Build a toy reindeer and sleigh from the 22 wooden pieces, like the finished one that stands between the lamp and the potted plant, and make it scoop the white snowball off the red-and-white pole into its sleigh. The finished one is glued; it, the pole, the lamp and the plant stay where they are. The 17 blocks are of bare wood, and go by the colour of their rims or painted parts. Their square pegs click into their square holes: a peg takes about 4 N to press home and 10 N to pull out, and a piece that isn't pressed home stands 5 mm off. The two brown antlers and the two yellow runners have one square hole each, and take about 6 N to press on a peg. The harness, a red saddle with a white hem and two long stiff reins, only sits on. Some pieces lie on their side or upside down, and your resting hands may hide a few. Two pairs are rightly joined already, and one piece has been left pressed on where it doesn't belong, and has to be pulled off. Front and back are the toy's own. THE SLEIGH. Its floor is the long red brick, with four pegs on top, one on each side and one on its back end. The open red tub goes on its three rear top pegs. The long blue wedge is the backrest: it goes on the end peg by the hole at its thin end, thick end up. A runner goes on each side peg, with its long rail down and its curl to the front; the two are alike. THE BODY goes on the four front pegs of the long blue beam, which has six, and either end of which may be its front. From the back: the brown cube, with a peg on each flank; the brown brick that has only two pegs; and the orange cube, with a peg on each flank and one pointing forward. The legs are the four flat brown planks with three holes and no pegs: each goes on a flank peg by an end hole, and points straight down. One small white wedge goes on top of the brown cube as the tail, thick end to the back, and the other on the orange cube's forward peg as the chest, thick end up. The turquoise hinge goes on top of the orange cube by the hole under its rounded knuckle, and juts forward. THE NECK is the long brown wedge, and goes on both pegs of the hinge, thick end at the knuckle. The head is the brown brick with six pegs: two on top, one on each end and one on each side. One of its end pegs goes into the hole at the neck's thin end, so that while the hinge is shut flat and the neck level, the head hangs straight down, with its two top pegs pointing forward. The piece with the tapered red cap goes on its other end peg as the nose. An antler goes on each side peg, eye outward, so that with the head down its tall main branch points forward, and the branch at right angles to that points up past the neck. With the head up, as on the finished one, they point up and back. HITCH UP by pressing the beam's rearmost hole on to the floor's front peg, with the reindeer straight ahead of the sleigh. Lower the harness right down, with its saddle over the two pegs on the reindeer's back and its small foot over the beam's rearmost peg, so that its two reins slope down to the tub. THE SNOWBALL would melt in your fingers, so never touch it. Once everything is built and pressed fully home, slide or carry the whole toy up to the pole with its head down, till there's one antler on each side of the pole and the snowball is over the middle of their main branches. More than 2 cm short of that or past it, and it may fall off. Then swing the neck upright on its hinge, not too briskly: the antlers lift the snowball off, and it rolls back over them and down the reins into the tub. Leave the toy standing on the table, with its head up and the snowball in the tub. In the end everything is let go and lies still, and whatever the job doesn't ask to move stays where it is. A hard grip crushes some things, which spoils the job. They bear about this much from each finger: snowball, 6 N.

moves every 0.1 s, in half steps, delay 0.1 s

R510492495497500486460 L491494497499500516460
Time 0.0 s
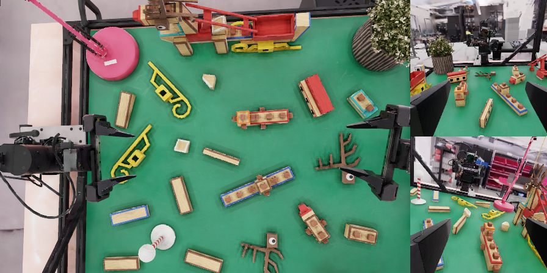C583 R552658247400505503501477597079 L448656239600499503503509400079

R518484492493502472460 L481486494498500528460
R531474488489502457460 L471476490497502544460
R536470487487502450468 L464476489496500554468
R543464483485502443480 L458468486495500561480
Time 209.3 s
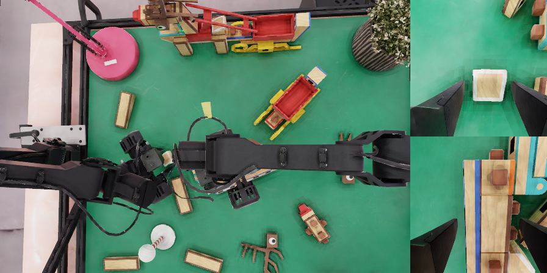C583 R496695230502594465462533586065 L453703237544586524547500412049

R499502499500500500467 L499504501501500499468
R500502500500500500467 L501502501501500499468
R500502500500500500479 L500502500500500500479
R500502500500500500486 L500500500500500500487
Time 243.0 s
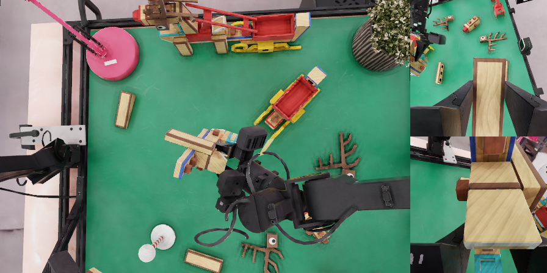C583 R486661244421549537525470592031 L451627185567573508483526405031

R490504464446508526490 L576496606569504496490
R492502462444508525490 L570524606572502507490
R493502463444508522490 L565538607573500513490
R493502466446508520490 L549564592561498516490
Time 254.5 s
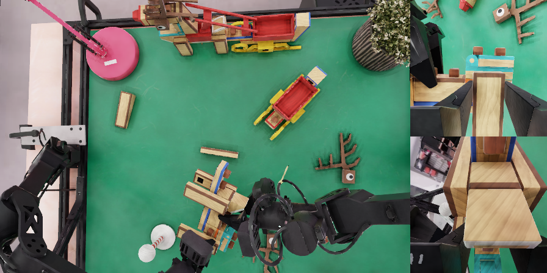C583 R492671212404528493521584550031 L484674192549581534468553421031

R512508490492498503490 L501496499
R506502497
hold
hold
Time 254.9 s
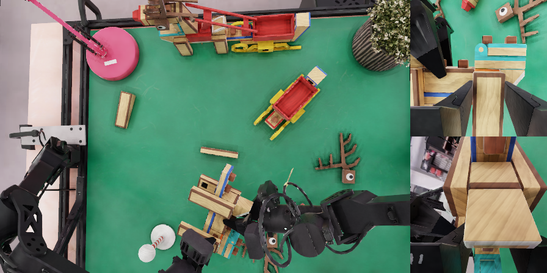C583 R494672210404526491519587546031 L484673193549580535468553422031

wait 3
L499502499
L500504500
L500506503
L502506504
L502506504
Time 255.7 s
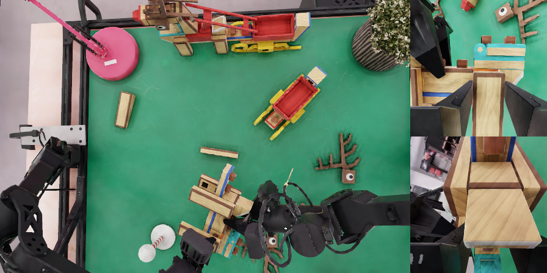C583 R495672210404526491519587546031 L484674193549580535468553422031

L502506504
L502506504
L503508506
L503508506
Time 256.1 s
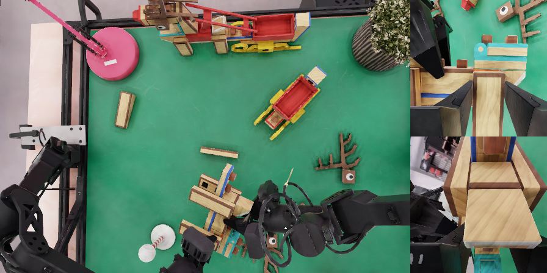C583 R495672210404526491519587546031 L485675194549580535468553421031

L503510506501500499490
L502510504
L499510504504500498490
L500510506
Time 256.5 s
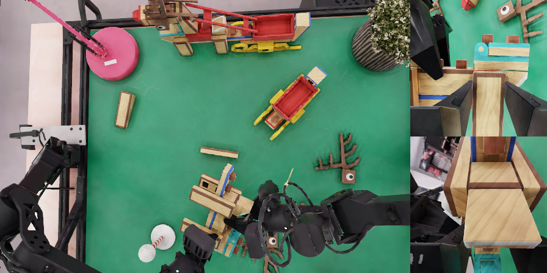C583 R495673210404527491520586546031 L485676194550579535469554422031

L502510507
L502512507
L502512507
L500512506503500500490
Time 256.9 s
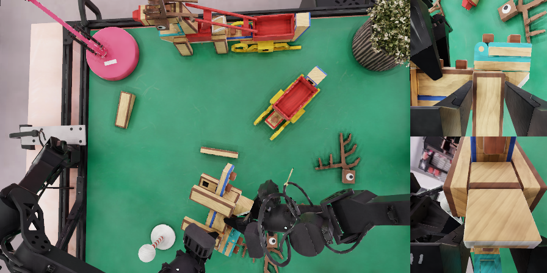C583 R495673210404527491520586546031 L485678195550579535469555422031

L500512508
L500512508504500498490
L500514508
L500514508504500498490
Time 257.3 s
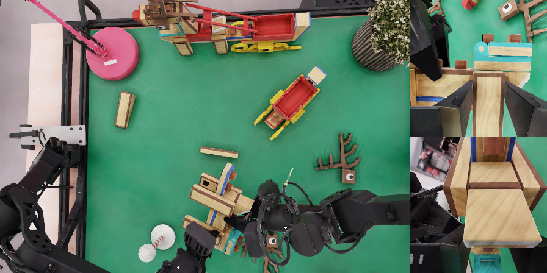C583 R495674211404528492521586547031 L486679195552578536469556423031

R499496499 L500514508
R499496499 L500500500500500500490
L500500500
R499494499
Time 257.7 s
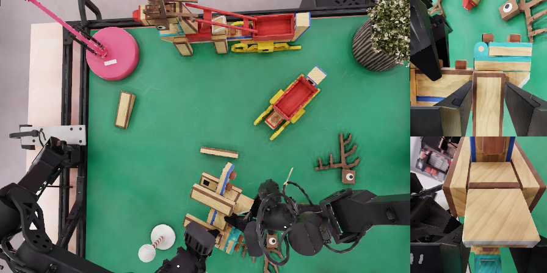C583 R495674211404528492521585547031 L486680196553577536470557423031

L500506503
L499494499499500501490
L498482493494498503490
L500480492493498504490
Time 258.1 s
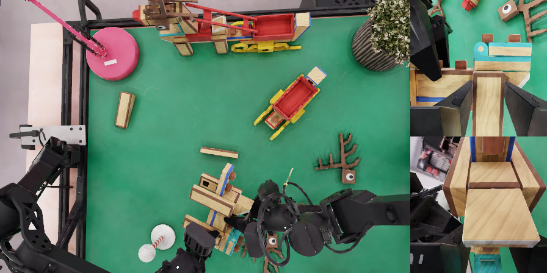C583 R495673210404527491520586547031 L486678195552578535469556423031

L500480492493500504490
R501508501 L501492496
R500508503
R500508503
